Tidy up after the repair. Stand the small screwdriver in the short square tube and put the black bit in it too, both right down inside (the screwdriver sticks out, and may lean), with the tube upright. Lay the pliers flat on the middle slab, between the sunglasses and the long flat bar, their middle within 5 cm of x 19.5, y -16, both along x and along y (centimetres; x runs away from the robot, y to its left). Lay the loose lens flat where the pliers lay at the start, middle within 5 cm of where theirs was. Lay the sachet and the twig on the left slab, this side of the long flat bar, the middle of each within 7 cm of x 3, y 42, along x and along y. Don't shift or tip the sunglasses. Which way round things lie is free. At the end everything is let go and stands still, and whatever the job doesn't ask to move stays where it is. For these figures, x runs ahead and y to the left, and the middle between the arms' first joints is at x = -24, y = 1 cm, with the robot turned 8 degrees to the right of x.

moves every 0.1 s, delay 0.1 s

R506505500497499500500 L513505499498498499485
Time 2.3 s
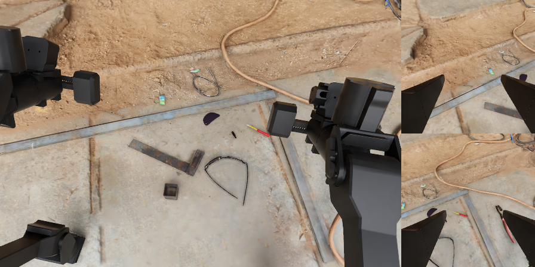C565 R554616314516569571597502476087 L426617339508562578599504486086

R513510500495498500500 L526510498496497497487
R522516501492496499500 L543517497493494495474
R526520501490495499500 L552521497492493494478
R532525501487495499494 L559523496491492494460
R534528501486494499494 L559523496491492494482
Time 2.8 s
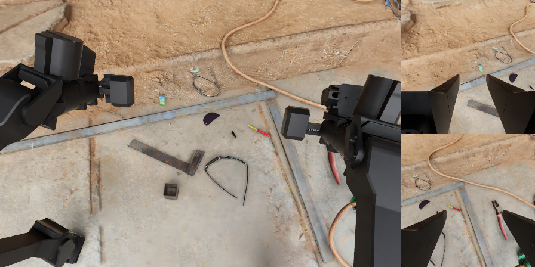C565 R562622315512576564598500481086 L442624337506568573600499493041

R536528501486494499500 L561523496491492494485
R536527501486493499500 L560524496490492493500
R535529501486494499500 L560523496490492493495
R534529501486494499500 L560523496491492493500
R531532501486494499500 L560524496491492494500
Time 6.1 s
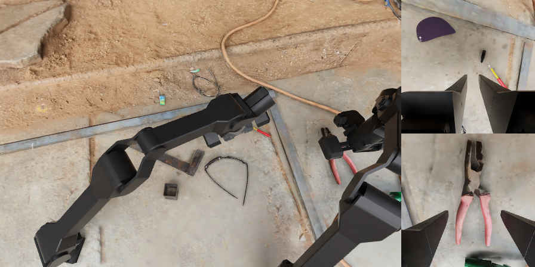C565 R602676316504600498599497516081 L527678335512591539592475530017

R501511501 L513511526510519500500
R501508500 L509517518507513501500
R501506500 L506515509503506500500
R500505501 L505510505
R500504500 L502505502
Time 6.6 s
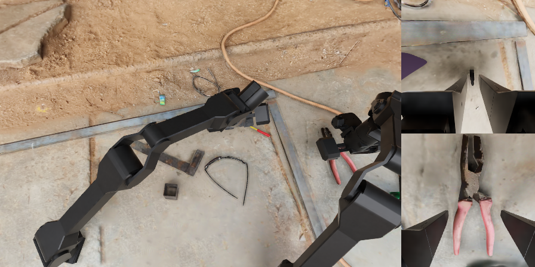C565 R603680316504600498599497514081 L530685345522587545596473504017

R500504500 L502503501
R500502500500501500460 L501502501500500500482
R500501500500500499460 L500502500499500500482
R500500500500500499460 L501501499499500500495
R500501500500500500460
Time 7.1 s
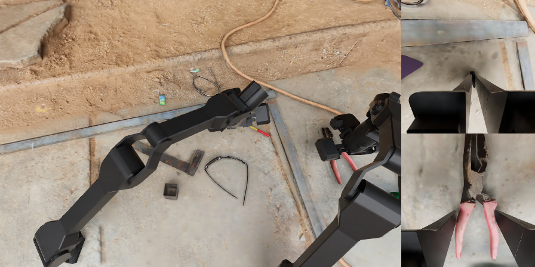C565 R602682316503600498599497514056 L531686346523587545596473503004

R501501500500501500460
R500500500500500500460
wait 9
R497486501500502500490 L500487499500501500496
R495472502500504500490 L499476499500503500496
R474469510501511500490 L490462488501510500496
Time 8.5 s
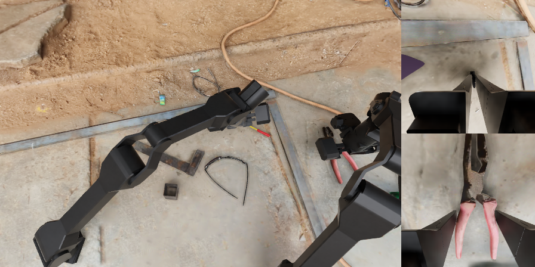C565 R602679317504600498599496512055 L531684346523587543596473503004

R452474515501517501490 L482454479502517500496
R438487519501521502490 L467468463501521501496
R436495520501522502490 L458484452501522501496
R436499519500522501490 L453496445501523500496
R436499519500521501490 L451498444500523500496
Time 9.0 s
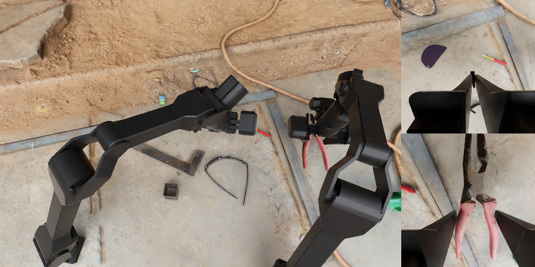C565 R577671325502600496598497481055 L516670330534587535593474474004

R435498520501521502490 L451498445501523500496
R436498520501522502490 L452499446501523501496
R435498520501522501490 L455499448501522501496
R435498519501521501490 L456499450501521500496
R436502520501521502490 L460501456501519500496
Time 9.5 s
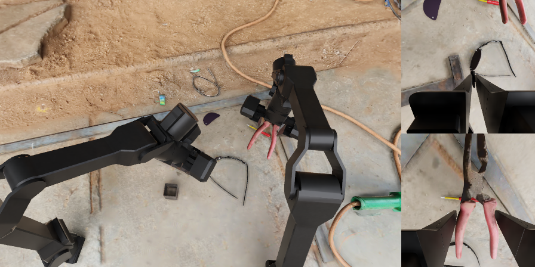C565 R548671334501600495586496450055 L494668306544587521578474443004

R438505519500521502490 L465503461501517500496
R456516514500515501490 L475506472500511500496
R474525508501509501490 L483508481500507500496
R491523503501504501490 L490510489500503500496
R497516501 L492512493
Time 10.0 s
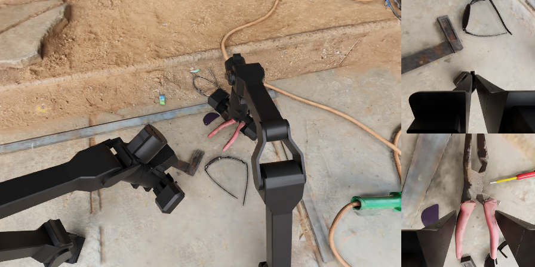C565 R523679341500600496568497427055 L478671289548587509561474425004

R499505501 L497506497
L499501499
hold
hold
hold
R500499500500499500523 L499505499
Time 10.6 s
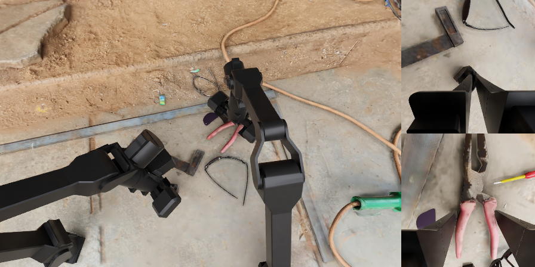C565 R523682342499600496567497426055 L477673287548587509561474425004

R500500500500499500523 L499510499
R500499500500500500522 L499510498
L500508499
R500489500 L500505500500500500514
R499477501 L499503500499500500507
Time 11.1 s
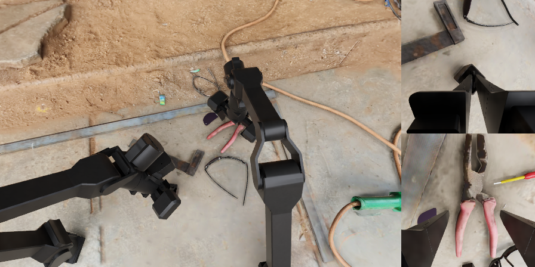C565 R522681342499600496568498426078 L477676287548587509560474425005

R484470509504502497460 L498491500499500501506
R470472515507504495460 L498480502500500500494
R459491520509504494460 L487480515501507501508
R458511521509505494466 L476487527501515503500
R473524514506504496488 L467495534501520504507
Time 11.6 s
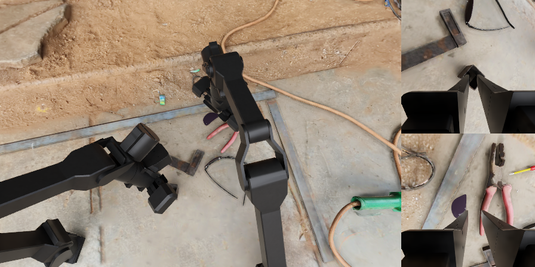C565 R510671348506600506565500424016 L473671291548588506557474422013

R488526506503502498500 L465500537501521504506
R499520502501501499506 L464502538502521505508
R501514500 L464502539503521505505
R500507499 L464503538503521506505
R499503498 L464503538503521506500
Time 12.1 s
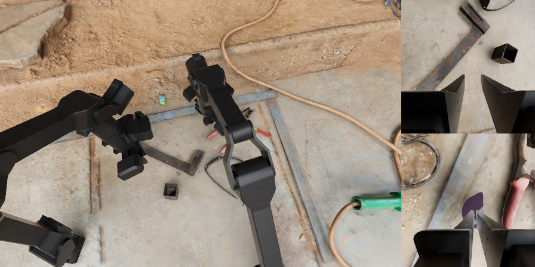C565 R505681351510599510562502422004 L456670310540591491527479406024

R496502494 L464503538504521505500
R494504489 L464503539505521505500
R491504487 L463503539505520505500
R492503487 L464503539505521505500
R492503487 L463503539507519506500
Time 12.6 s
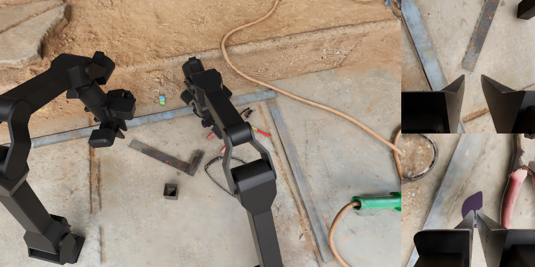C565 R503680348510599512562503422004 L438671331528595485493486401024

R492504486 L463503540510518507500
R495500491 L463503539511516507500
R498495496 L463503540512516508500
R499491499497499500540 L465506538514513507500
R499487501496500499540 L468509536515511507500
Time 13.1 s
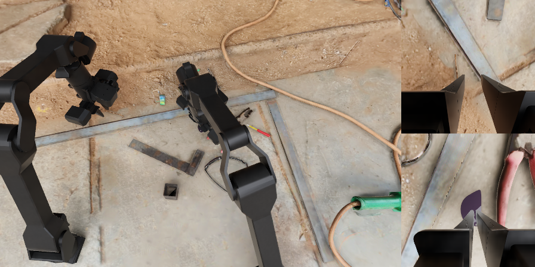C565 R500680344510599510562502422011 L420673351515599495465501406024

R500487502496500499527 L477513527513508505500
R499490502496500499505 L483515519510506505500
R499496501 L492511509504503502500
L497504503
hold
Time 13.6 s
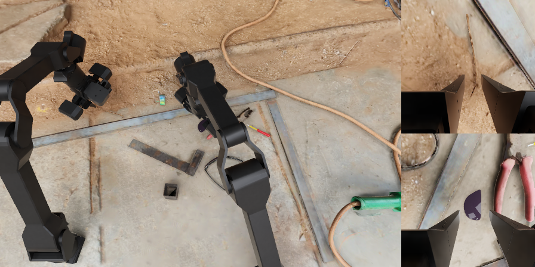C565 R500675344511599504562496422045 L411678362508599511454513412024

hold
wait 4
R500510501499499500500 L502508501501498503500
R500522502498498499500 L504516503502495506500
R500522502 L502516503501496505500
R500515501 L500511502
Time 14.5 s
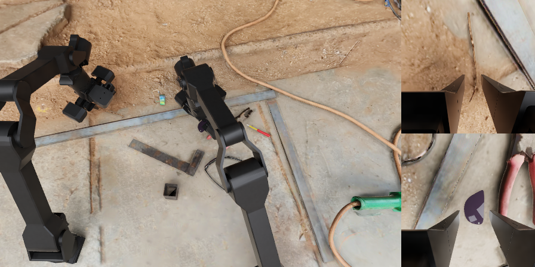C565 R500679345512599503563495423045 L412681362504599511456512411024

R502507502 L499506501
R501504501 L500505500
R500504502499501500460 L499503498500500500475
R498502503499501500460 L498501496500500500475
R499503502499500500469 L499500497500500500488
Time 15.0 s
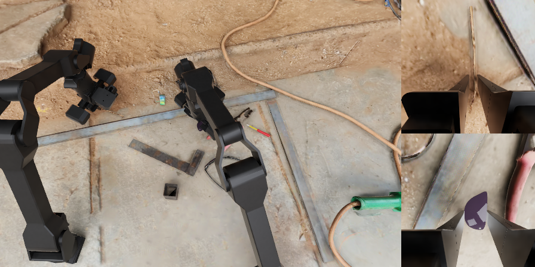C565 R499682346511599504564496423030 L412684362502599511457511410006

R500503500500500500472
R501503499500500500472
R501503499499500499472
R501503500
R501503499
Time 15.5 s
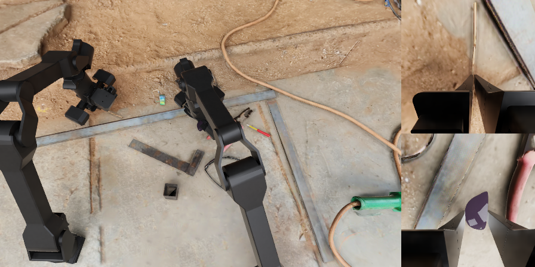C565 R499682346511599503564495423029 L411684362502599511458511410000

R501503499
R501504499
R501503499
R501503500
R503489499501500500490 L500493500
R505474499503499501490 L499486499
R526470493500496499490 L496475495503498499499
R545470489498493498490 L492471491505495498499
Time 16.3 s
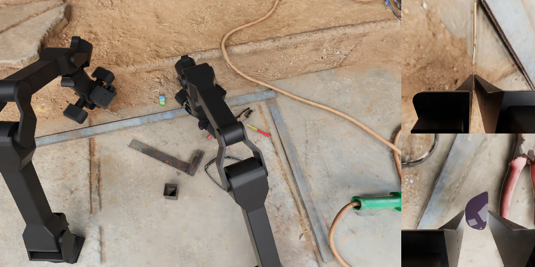C565 R500679345511599504564496423029 L411682362503599511457511410000

R560485484498491498490 L484477481508491497499
R563496482499491499490 L478486472509490497499
R564501483500491499490 L474494467509489497499
R565500483500491499490 L474499466508490497499
R564499483500491499490 L474501466509490497499
